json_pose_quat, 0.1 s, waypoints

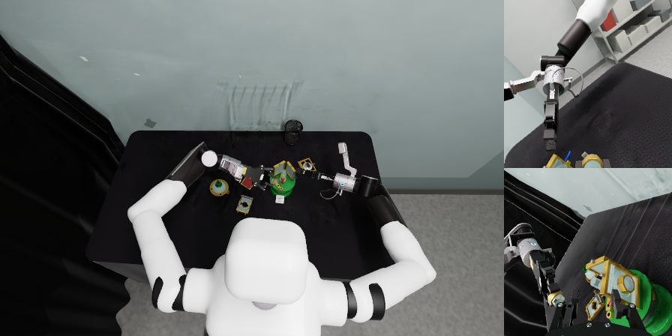R 510 -145 179, 37 91 -20, 48 -37 -80, 40. L 456 -21 188, -16 -93 -34, -79 33 -51, 27. Camera -100 23 1249, 50 3 -87, 5 -100 0
{"right": {"position": [0.510, -0.145, 0.179], "rotation": [0.554, -0.769, -0.090, -0.306], "gripper": 0.040}, "left": {"position": [0.456, -0.021, 0.188], "rotation": [0.316, 0.327, -0.751, 0.480], "gripper": 0.027}}

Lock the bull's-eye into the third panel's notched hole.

{"right": {"position": [0.525, -0.155, 0.166], "rotation": [0.487, -0.813, -0.111, -0.299]}, "left": {"position": [0.452, -0.004, 0.168], "rotation": [0.289, 0.322, -0.799, 0.418], "gripper": 0.000}}
